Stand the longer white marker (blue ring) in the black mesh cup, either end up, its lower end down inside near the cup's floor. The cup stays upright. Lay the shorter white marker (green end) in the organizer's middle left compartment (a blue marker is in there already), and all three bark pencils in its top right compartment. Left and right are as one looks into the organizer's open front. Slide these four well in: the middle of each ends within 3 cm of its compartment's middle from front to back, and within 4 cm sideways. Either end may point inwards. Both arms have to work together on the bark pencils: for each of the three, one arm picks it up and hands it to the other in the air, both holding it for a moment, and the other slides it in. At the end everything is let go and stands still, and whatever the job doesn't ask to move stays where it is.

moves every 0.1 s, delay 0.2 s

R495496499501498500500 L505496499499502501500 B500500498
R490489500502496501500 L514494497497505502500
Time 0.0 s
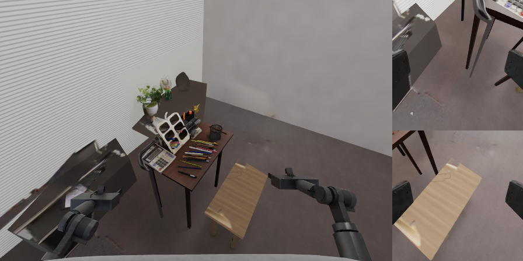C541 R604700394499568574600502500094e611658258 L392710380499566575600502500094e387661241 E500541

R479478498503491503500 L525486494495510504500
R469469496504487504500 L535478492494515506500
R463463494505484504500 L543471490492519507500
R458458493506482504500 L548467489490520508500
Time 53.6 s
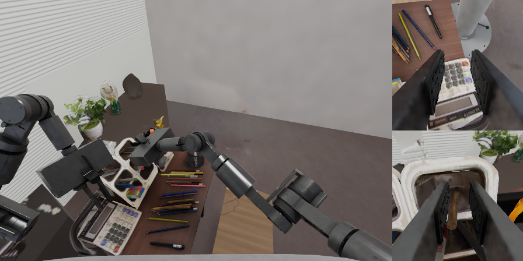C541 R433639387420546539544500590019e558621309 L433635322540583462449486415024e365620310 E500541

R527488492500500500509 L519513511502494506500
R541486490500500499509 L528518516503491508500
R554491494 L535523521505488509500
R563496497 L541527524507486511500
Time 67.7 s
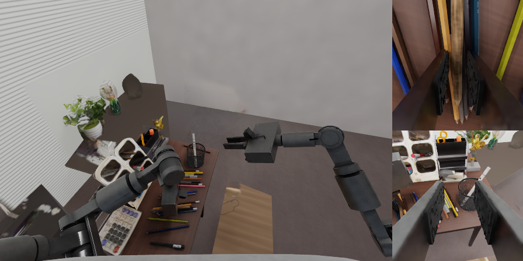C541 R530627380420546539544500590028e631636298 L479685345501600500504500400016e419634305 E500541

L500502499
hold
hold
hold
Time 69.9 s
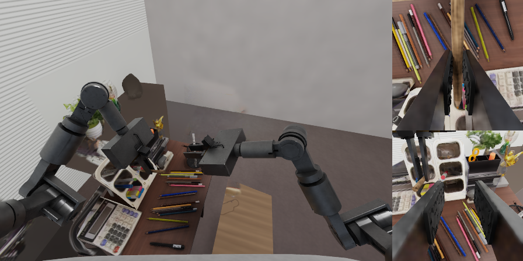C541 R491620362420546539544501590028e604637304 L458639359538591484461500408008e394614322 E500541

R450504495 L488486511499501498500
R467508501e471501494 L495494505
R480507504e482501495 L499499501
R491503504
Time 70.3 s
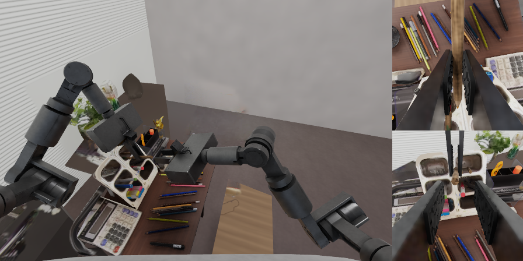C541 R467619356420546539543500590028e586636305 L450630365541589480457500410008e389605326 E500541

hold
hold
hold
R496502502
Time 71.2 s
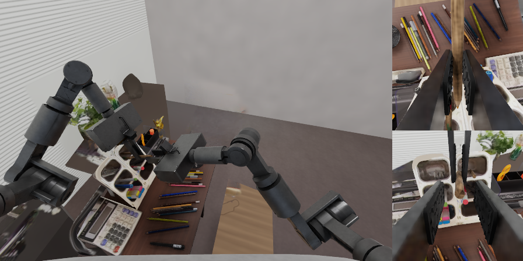C541 R461623360420546538543499590028e580635304 L450630365541589480457500410008e389605327 E500541

R495502502500500500478
R498501501500500500478
R500501501500500500495
hold
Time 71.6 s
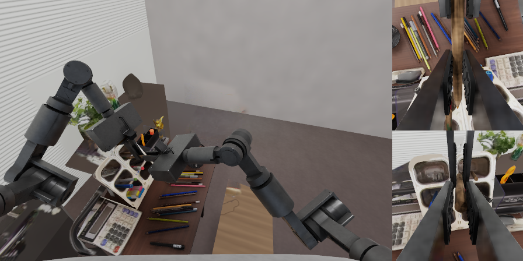C541 R457625362420546538543499590010e578635304 L450630365541589480456500410008e389605327 E500541

hold
hold
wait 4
L500500500500500500517
L499500500501500500517
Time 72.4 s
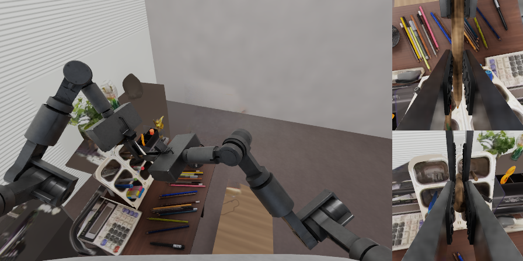C541 R457625362420546538543499590008e578635304 L450630365541589480456500410008e389605327 E500541

L496493502500500500505
L494486503
L488479497
L484476491
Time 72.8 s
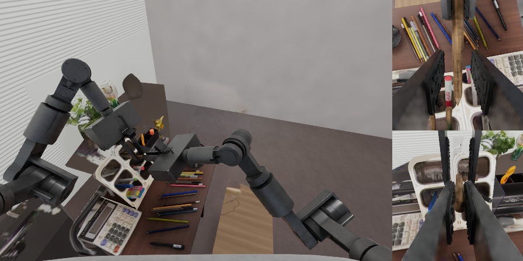C541 R457625362420546538543499590008e578635304 L449627366542589480456500410024e388604327 E500541

R497501505 L484488472
R494502512 L484501454
R487505523 L484511448499501500500
R481508533500501501500 L484514448497502500500
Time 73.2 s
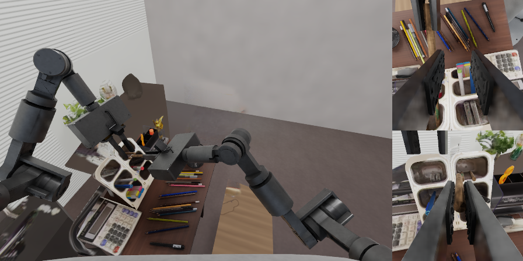C541 R456625364420546539543499590008e577634305 L443621357542589481457501410024e384604326 E500541

R475511527 L486517453495503500500e476522480
R471515519 L488519459494504500500e473518480
R470516515 L489519465493504499500
R470515513 L490519469492503499500
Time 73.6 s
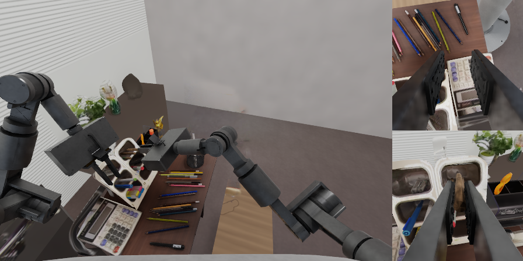C541 R446631376420546539544499590008e569628307 L436628333540587472453494412024e376617316 E500541

R474513511 L492515476494502500500
R478512510 L494511483496502500500e483504490
R484508507 L497506492e484498495
R489506504 L498502498
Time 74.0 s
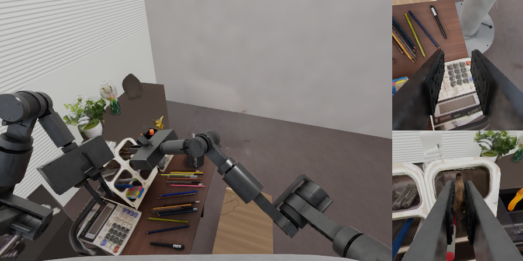C541 R436636381420546539544499590008e562624308 L433634324540584464450487415024e372622311 E500541

R494503502500500500511
R498500500500500500511
hold
hold
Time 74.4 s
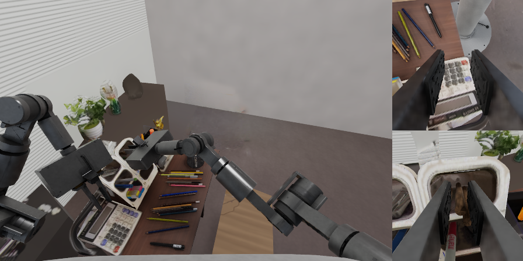C541 R432639383420546539544500590017e558622308 L432635322540584462449486415024e368622309 E500541

hold
hold
R504497498
R509494496
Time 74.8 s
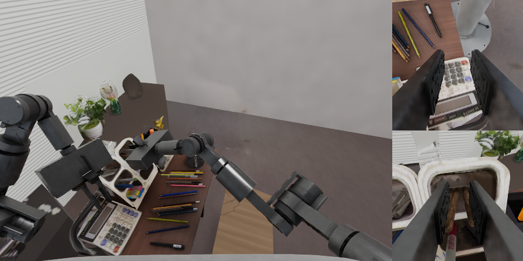C541 R432639383420546539544500590019e558622308 L432635322540584463449486415024e368622309 E500541

R519487491500500500540
R528482487500500500540
R536477484500500500521
R542473481
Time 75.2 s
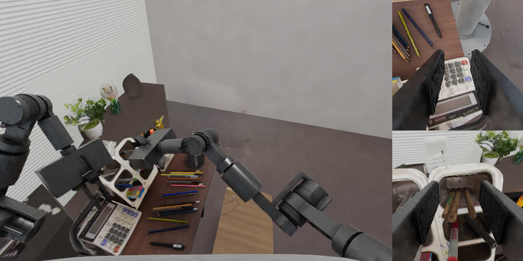C541 R439632378420545539543499590059e564625308 L432635322540584463449486415024e368622309 E500541

R538475484
R532479487
R522487491
R513492495
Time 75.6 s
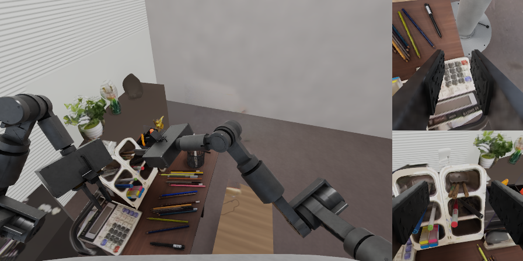C541 R453622372420545539543499590059e574629309 L432635322540584463449486415024e368622309 E500541

R506497498e499502497
Re496502497
hold
hold
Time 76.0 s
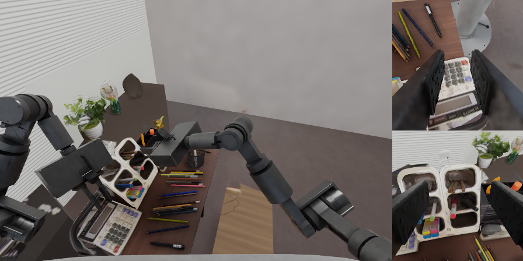C541 R458619370420545539544499590059e577630309 L432635322540584463449486415024e368622309 E500541

hold
hold
hold
hold
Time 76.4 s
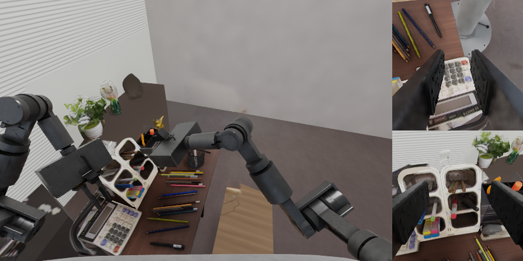C541 R458619370420545539544499590059e576630309 L432635322540584463449486415024e368622309 E500541

hold
hold
hold
hold
